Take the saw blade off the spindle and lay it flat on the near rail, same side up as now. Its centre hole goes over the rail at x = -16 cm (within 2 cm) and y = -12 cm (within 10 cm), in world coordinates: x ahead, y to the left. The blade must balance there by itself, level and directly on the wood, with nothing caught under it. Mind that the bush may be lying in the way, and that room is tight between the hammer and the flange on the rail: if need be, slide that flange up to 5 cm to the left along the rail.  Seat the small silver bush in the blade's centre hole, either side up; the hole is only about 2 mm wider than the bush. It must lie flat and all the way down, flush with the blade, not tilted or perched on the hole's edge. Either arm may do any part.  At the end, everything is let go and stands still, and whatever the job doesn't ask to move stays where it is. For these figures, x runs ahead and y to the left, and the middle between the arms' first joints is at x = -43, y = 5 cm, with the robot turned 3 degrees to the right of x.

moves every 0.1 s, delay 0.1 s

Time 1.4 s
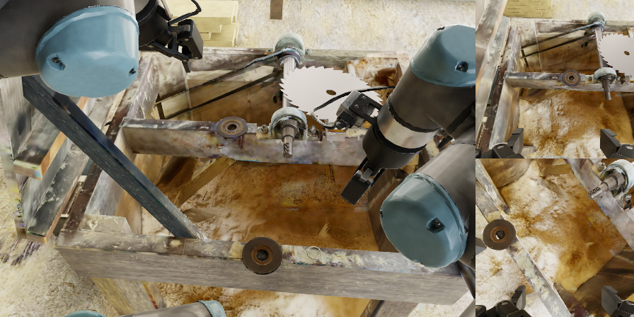C549 R547641350493598518562490578088 L466590374503589546600500493087

R438587475488457490500
R441585476489460491500
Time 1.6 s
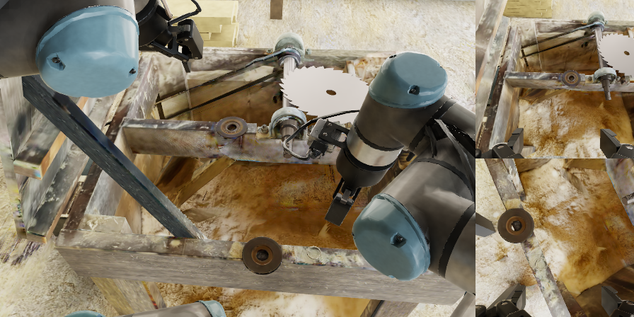C549 R539651348494599512545492589088 L466590374503589546600500493087

R449579479491468493500
R456574481493474494500
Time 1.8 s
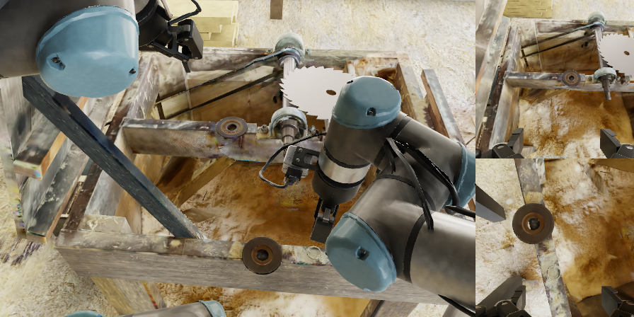C549 R532662345496600506529495595088 L466590374503589546600500493087

R467563486495483496500
R475554489497489497500
